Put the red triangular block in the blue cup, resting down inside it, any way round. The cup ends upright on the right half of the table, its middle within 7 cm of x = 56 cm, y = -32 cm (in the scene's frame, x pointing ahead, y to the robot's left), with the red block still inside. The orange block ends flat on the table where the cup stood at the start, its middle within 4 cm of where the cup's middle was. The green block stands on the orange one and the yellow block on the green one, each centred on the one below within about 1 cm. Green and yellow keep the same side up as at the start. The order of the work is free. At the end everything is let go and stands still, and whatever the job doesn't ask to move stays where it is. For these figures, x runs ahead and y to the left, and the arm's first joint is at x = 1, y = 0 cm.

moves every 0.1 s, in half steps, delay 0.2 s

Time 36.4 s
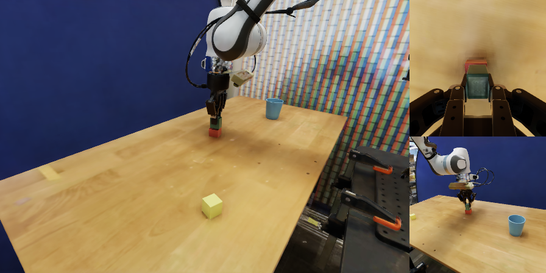C525 R514572429500600502543498590027e591438369

hold
hold
hold
hold
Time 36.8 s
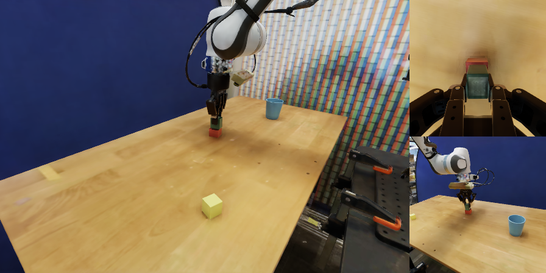C525 R515572428501600500543499590027e591438369

hold
hold
hold
R500498500500498500540
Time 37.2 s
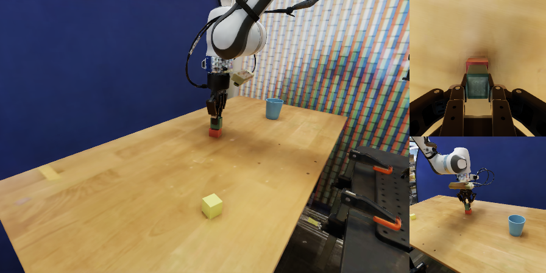C525 R515572428500600500543500590027e591438369

R500496502500500500540
R500494502500500500540
R500492502500500500540
R502480500500500500540
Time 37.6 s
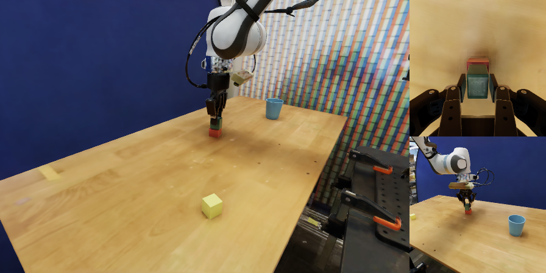C525 R515572428500600500543500590041e591438369

R502468500500500500532
R503458491500500500523
R503450483500500500513
R501456445500502500500
